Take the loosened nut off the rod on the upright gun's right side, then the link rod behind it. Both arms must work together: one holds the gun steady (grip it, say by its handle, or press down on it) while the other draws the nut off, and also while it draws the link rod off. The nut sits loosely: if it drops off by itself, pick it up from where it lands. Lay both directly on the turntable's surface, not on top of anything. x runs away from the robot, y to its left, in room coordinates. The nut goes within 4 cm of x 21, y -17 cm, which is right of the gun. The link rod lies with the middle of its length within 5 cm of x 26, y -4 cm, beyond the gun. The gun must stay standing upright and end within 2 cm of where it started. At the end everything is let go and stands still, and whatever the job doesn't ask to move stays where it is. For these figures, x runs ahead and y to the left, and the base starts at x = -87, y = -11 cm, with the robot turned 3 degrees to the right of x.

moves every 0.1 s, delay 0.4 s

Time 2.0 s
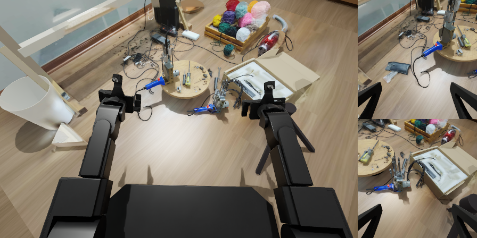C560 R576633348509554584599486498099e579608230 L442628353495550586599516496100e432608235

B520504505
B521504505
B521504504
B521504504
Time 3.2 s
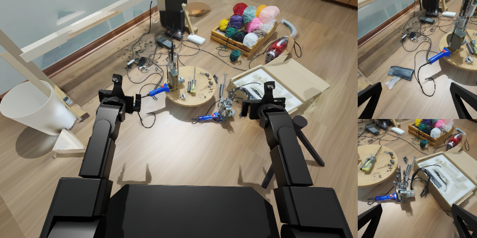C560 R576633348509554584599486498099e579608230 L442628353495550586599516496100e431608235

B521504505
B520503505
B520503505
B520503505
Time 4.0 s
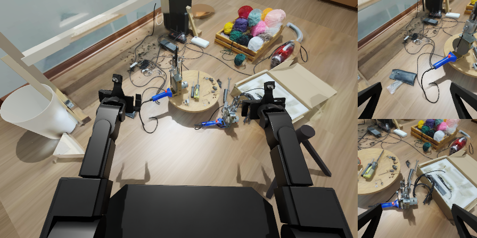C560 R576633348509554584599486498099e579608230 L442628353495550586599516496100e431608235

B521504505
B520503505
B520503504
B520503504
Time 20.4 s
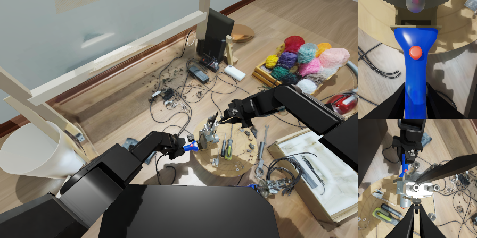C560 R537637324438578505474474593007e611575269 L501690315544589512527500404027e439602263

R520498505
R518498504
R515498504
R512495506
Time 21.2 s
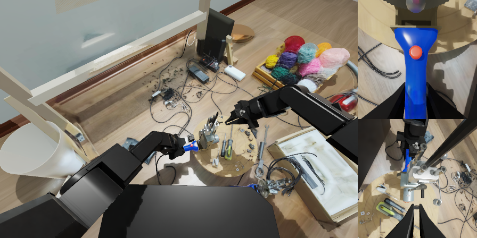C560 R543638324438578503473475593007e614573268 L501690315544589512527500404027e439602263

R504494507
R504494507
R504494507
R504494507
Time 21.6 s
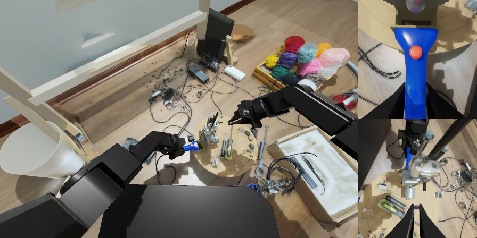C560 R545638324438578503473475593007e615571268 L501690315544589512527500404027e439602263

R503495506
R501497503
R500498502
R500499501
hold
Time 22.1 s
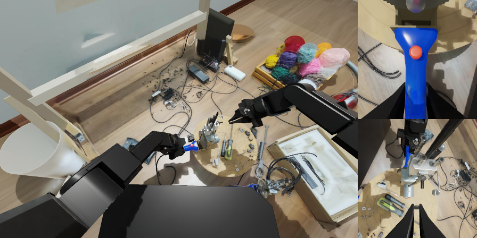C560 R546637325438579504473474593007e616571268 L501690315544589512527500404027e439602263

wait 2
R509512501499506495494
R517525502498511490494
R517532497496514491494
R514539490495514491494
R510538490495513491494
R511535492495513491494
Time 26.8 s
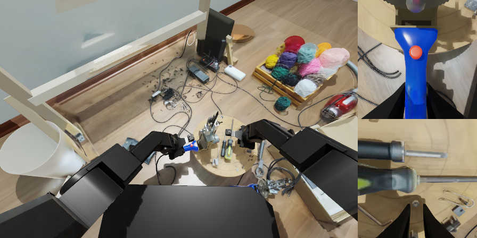C560 R573692326494599516521486597018e593588270 L501690315545589512527500404027e439602263

R490471501503496518500
R492482493499496518500
R491484493499496518500
R492482496500496517500
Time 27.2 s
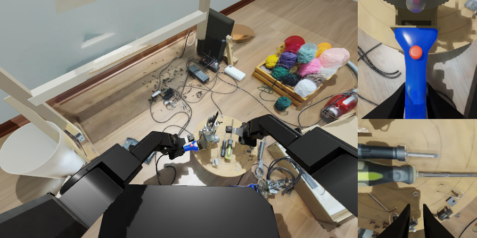C560 R571683327492599514520488597018e598587267 L501690315545589512527500404027e439602263

R492480498500496516500
R492478502500496517500
R492477503500496517500
R496480501500496515500
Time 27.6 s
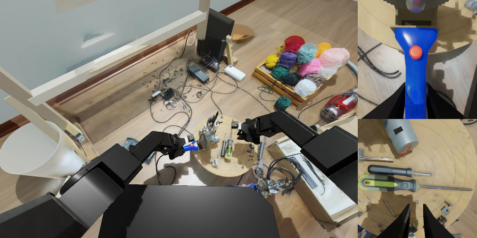C560 R566675326464593513517493598018e604584265 L501690315545589512527500404027e439602263

R498483498499497515500
R501486496498497514500
R500486498498497514500
R499484499499497515500
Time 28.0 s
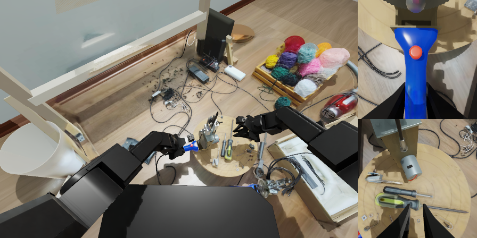C560 R558666326439578510511495599018e607581267 L501690315545589512527500404027e439602263

R499485500499497515500
R496486499498497515505
R496486500498497514505
R490487499499496515500
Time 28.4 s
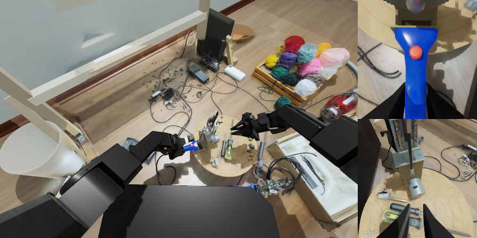C560 R553658325420560505505498600018e607578271 L501690315545589512527500404027e439602263

R489488499499496516500
R487492499499498511500
R486495500499499506500
R490494500499500505500
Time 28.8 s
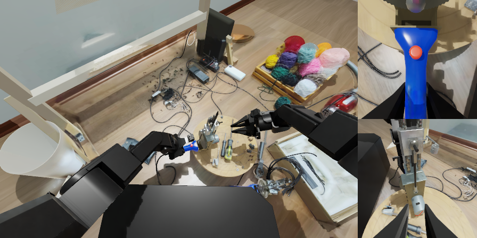C560 R550650324407538500500500600022e605576275 L501690315545589512527500404027e439602263

R490499500
R489500500
R489500499
R489499499
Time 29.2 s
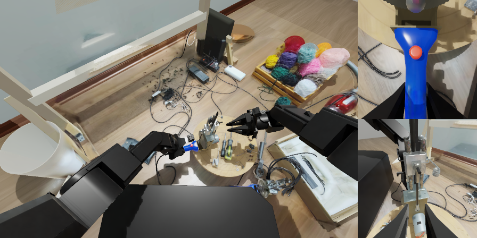C560 R545646324403524495495500600022e600576279 L501690315545589512527500404027e439602263

R490500498
R490500497
R490501496
R489501495
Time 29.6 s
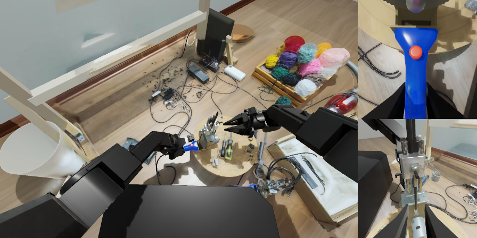C560 R542647325403524496496500600022e599577279 L501690315545589512527500404027e439602263

R490501494
R493501493
R496501493
R496501494
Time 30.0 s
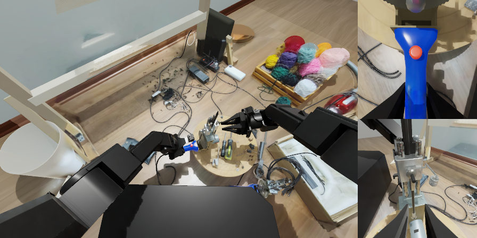C560 R540647325403525497496499600022e598577280 L501690315545589512527500404027e439602263

R497501494
R497501494
R497501495
R498500497
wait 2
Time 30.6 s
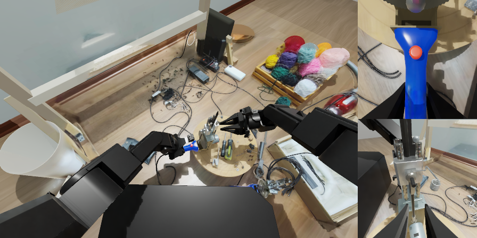C560 R538647325403524497496500600022e597578280 L501690315545589512527500404027e439602263

hold
hold
hold
hold
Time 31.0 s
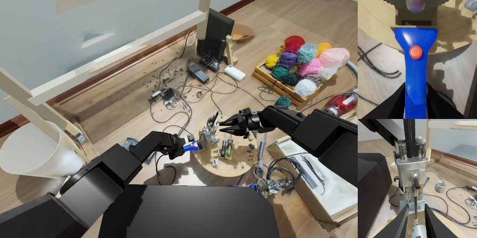C560 R538647324403523496496500600022e597578279 L501690315545589512527500404027e439602263

R498500500
R495501500
R492501499
R490501499
R491501499
R491501500
R492501500501500500495
R492501499500500500495
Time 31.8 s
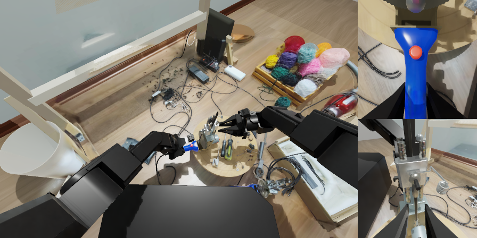C560 R536648324403523497497501600022e597579279 L501690315545589512527500404027e439602263

R495500499500500501479
R496499500501500501482
R498500500500500500495
hold
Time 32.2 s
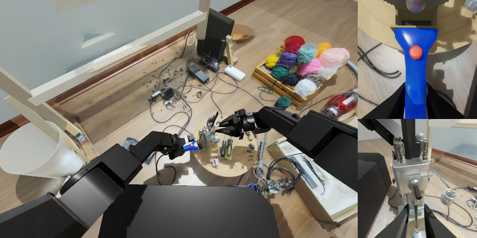C560 R533649324403523497497500600019e595580279 L501690315545589512527500404027e439602263

hold
hold
hold
hold
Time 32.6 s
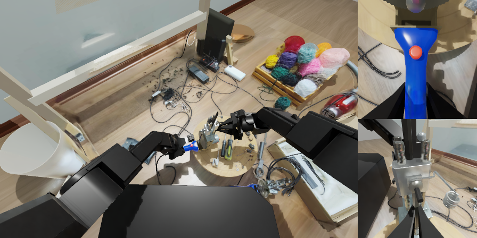C560 R533649323403523497497500600004e595580279 L501690315545589512527500404027e439602263

hold
R502500502
R506500503
R509500504
R513500505
R516499507
R520500509
R521500509
R521500510501501497496
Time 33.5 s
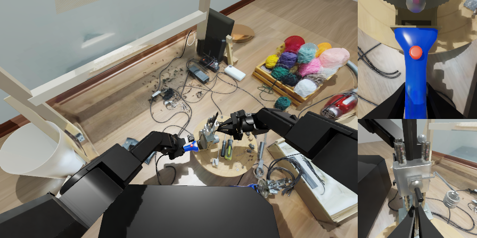C560 R532648323402520496496500600004e594580279 L501690314545589512527500404027e439602263

R519499509501501497496
R519499509501501497496
R519499509
R520499509501501497496
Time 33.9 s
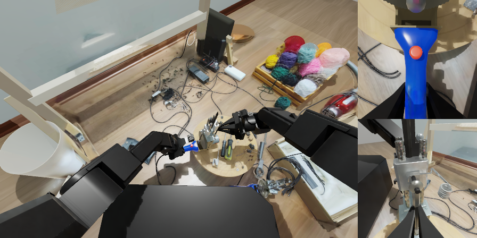C560 R535649324402520495495500600004e594579281 L501690314545589512527500404027e439602263

R518499510501501497496
R515498510501501497496
R513499510501501496496
R510498508501501497496
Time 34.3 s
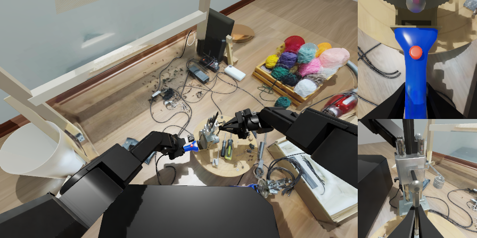C560 R538649324402519495495501600004e593578282 L501690314545589512527500404027e439602263

R509498507
R508497507
R508496507
R507497507
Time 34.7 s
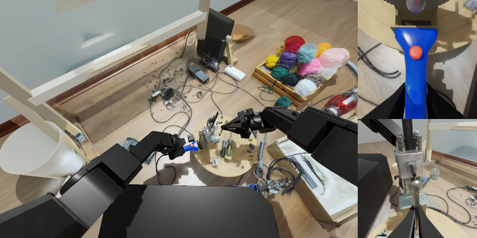C560 R540649325402520495495501600004e593578282 L501690314545589512527500404027e439602263

R505498505
R505500501
R503501499
R502500499
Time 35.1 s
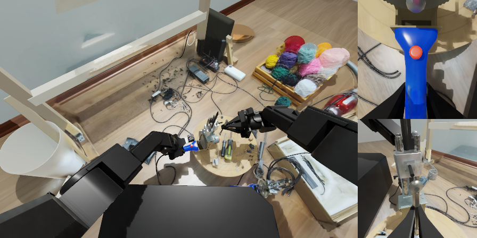C560 R541648326402521495495500600004e593577283 L501690314545589512527500404027e439602263

hold
hold
R502507507500501492496 L499500500500500500514
R502514515500502484496 L500500500500500500505
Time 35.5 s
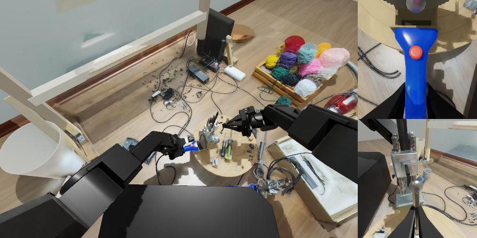C560 R542648327403522496496500600004e593577283 L501690314545589512527500404027e439602263

R501510523501503483496 L500500499500500500531
R498507527501504484496 L500500499500500500526
R493508526501503485496 L498496499500500500516
R492510524501503485496 L497493499
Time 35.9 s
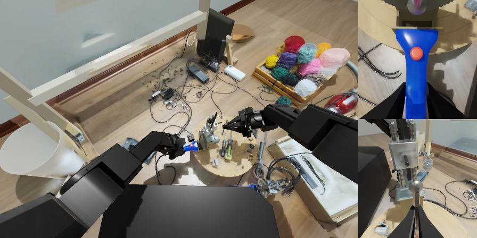C560 R543652327405531496496501600004e593576284 L501690315545589513527500404032e439602263

R495511524500504483496 L495482498
R497510523500504483496 L488477494
R495510522500504484496 L485473493
R493511520500504484496 L487469495
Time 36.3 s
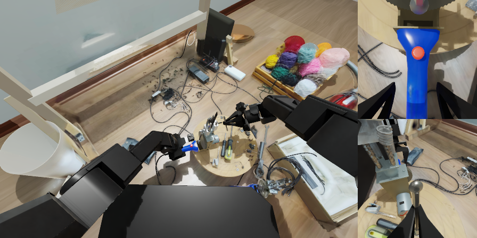C560 R546658336417556500501501600004e590574288 L501689315544589513527500404059e438602262

R492510517500503488496 L490462496
R493508510500502495496 L495478498
R499507508499502492496e472495513 L493472498
R504509505500501495496 L495485495
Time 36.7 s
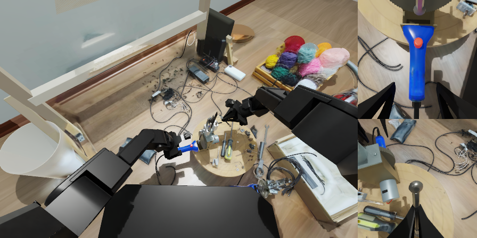C560 R547665343436577503506501600004e582571293 L496681314544589512528499404059e431603257

R503509503 L497497500503501499500
R497509501 L500509498
R495508502 L494487495
R495508502 L494487495
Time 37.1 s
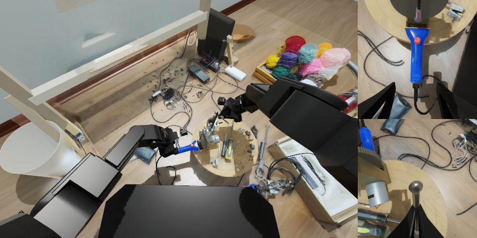C560 R545667347444583504508500600004e570568299 L493669313545589512528499404059e426603252

R494509502 L498495501503501498500
R494510502 L500510498
R493507504 L493488495
R494507503 L493488496
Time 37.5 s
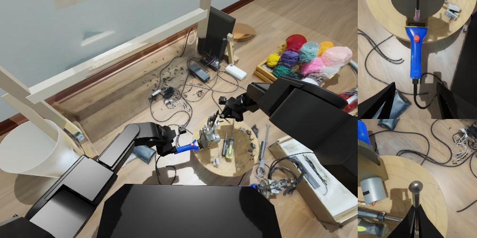C560 R546667348445584505509500600004e569568299 L491664312545589511527498404059e424603250

R498509502 L496496502504500500500
R500511500e505512498 L499509497
R501511500e505512498 L500511496
R495510500 L500502496
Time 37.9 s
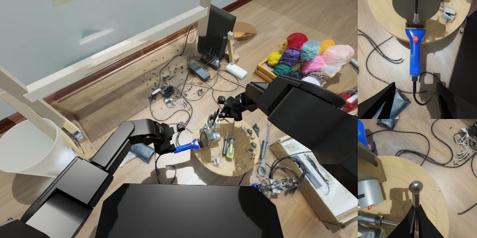C560 R545666348445583505508500600004e569567300 L490657312546588511527498404059e422603248

R496510500 L500502496
R496511500 L502505498
R495510500 L499500497
R495510500 L499501496
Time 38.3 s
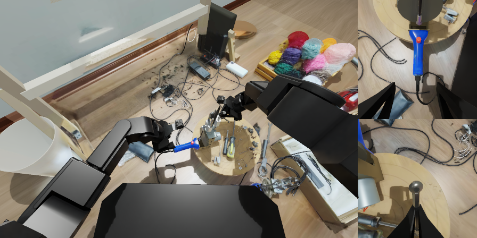C560 R545666349446584504508500600004e568567300 L489655312545588512527499404059e421602247

R497512499 L500506498
R493511500 L499504497
R493511499 L498505496
R493509499 L500505498
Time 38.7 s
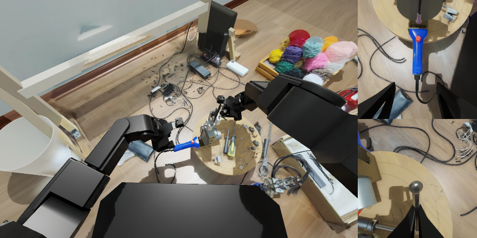C560 R545666349446584504509500600004e568567300 L490651312545588512527499404059e421602247

R491508499 L499502496
R491510498 L498503496
R492509498 L500504497
R491510497 L499502497
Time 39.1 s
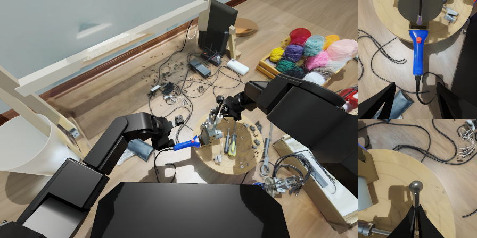C560 R544666349446584505509500600004e568567300 L490649312546588513527500404059e421602247

R492512497 L498505496
R491513497 L500501497
R493515496 L499505497
R494514496 L499505498
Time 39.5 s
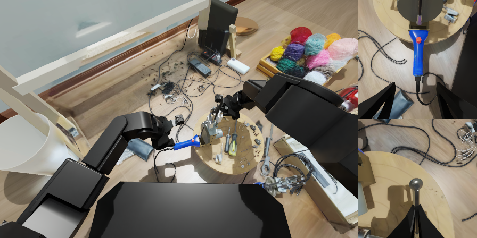C560 R542665350446584505508499600004e567567300 L490647312545588513527500404059e421602247

R495513495 L499502497
R497513495 L499503498
R497513495 L499502498
R496515495 L499503498
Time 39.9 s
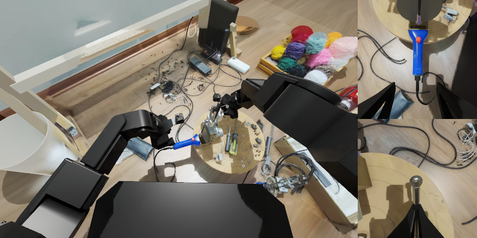C560 R540664351446584505507499600004e566566301 L490645312545588512527500404059e421602247

R496515495 L499502499
R498514494 L499502499
R499513493
R500512493
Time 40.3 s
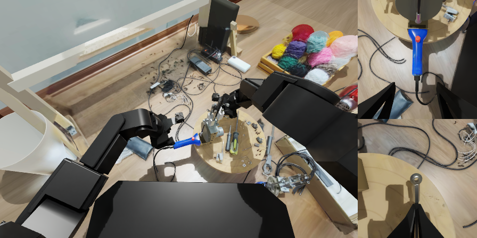C560 R539664351446584505507499600004e566566301 L490643312545588512527499404059e420602247

R500513492
R500514493
R500513492 L500502499
R501512493 L501502500
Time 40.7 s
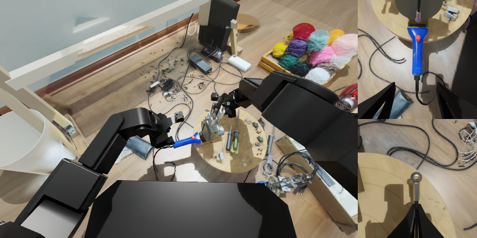C560 R538664351446584505507498600004e565566301 L489642312545588512527500404059e420602247

R501510492 L500503499
R501509492 L500502499
R501509492
R501509492
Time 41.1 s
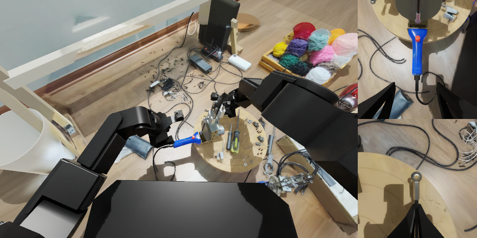C560 R538664351445584505507498600004e565566301 L489640312546588513527500404059e420602247

R501509492
R501509492
R501509492
R501508492
R501507494
R501503497
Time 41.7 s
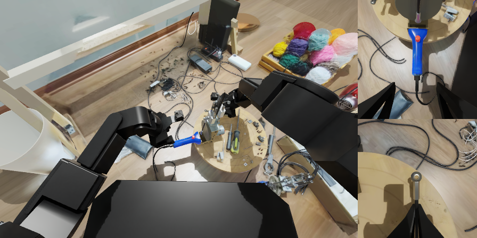C560 R538664351445584506507498600004e565566301 L489640312546588513527500404059e420602247

hold
R499499502
R499499502
R499499502
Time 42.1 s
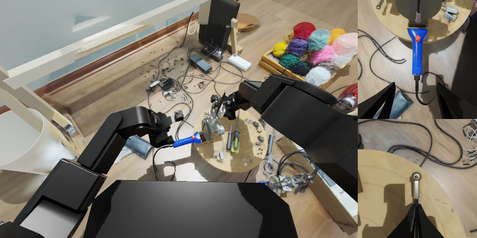C560 R538666349446584505508499600004e565567300 L489640312546588513527500404059e420602247

R499499502
R499499502
R499499503
R499499503
R499499502
R499499502
R499499502500500500516
R500499502500500500516
R499499502500500500513
R499499503
R499500502
hold
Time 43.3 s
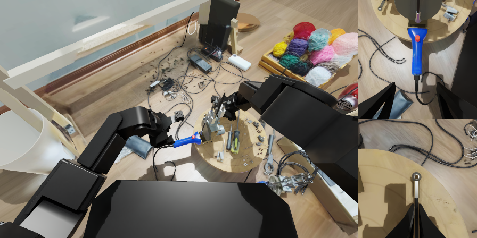C560 R538666349446584504508500600012e565567300 L489640312546588513527500404059e420602247

hold
R506496501
R506493501
R506492502
R511483502
R527470504
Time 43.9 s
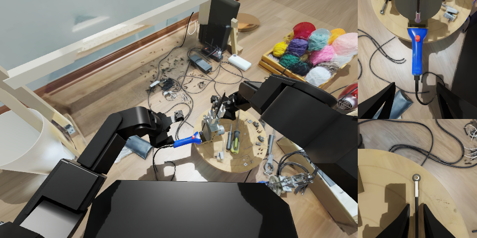C560 R538666349446584504508500600019e565567300 L489640312545588513527500404059e420602247

R540459505504498502500
R543457503504498502500
R536457505504498502500
R518475503502498501500
